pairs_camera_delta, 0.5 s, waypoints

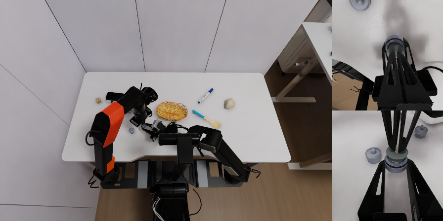R -115 87 965, -89 -30 34, 43 -78 45, 25. L -121 67 936, -1 50 87, 62 -68 40, 3. Camera 937, 1 -49 -87

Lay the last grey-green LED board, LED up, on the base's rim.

R: position x=+0 y=+0 z=+0 rotation rx=+0.3 ry=-0.1 rz=+0.1 grip=-25 | L: position x=-2 y=+3 z=+5 rotation rx=+0.5 ry=+0.0 rz=-0.1 grip=-3
